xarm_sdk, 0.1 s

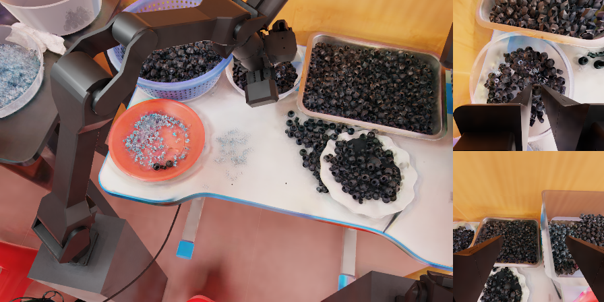R 349 -309 298, 79 -2 -61, -1 -100 2, 86. L 427 23 70, 36 -31 -88, -91 -30 -28, 10. Camera -123 -3 712, 47 10 -88, 21 -98 0
right.set_servo_cartesian([349.3, -309.2, 297.9, 178.0, -52.6, 1.2])
right.set_gripper_position(850)
left.set_servo_cartesian([427.1, 23.0, 70.2, -162.6, -22.8, -78.7])
left.set_gripper_position(103)

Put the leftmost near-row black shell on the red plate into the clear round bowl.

right.set_servo_cartesian([349.3, -309.3, 298.0, 177.9, -52.7, 1.2])
left.set_servo_cartesian([434.4, 22.5, 63.5, -162.5, -18.3, -81.9])
left.set_gripper_position(0)
